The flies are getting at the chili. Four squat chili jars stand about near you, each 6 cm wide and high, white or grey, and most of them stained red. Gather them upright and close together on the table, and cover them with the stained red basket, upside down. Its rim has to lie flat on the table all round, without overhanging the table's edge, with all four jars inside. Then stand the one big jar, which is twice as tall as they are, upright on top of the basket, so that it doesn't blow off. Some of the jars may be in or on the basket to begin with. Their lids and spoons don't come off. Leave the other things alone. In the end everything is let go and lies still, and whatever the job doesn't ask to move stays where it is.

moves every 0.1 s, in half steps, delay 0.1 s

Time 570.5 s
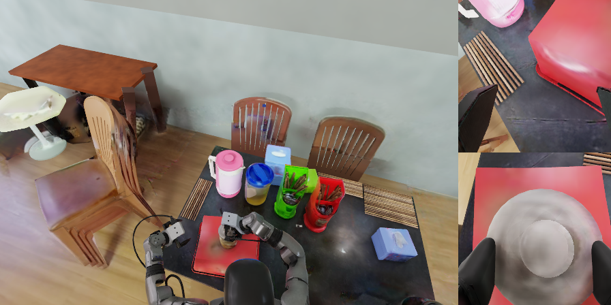C548 R500742357436576507513502599057e559711327 L458750363558556559550533420081e447727294

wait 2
R500500500500500500519
R499500502500500500519
R497498501501500503513
R498496499
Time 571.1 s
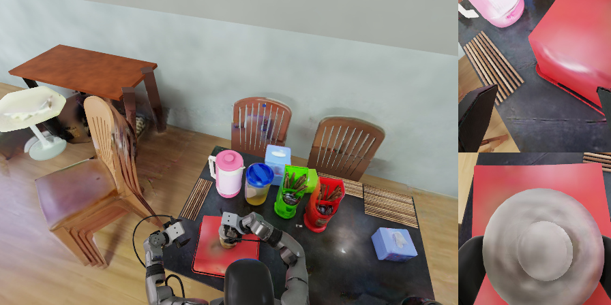C548 R500742357437577508514502599074e559711327 L458750363558556559550533420081e447727294

R498496499
R498494499
R501498503
R518470499
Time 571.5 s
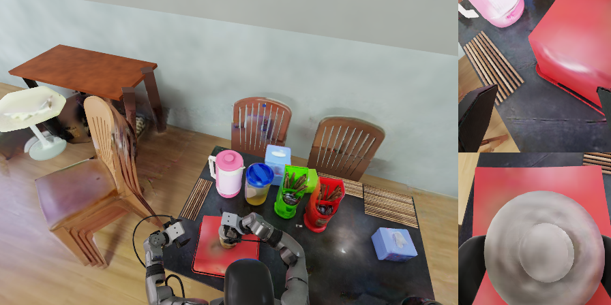C548 R500742357436576508513501599075e560710327 L458750363558556559550533420081e447727294

R535442495
R543422490
R541420485
R543420486496498500506
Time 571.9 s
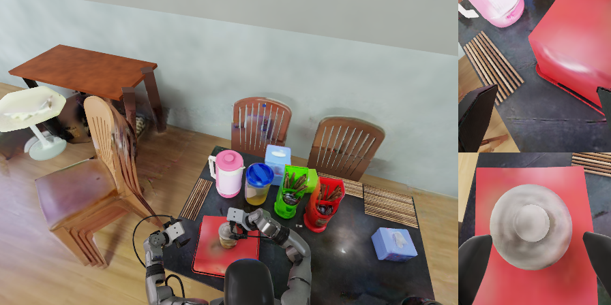C548 R506732358436576511515499599075e564705327 L458750363558556559550533420081e447727294

R545422487496498500506
R526452489
R510482491
R501500494
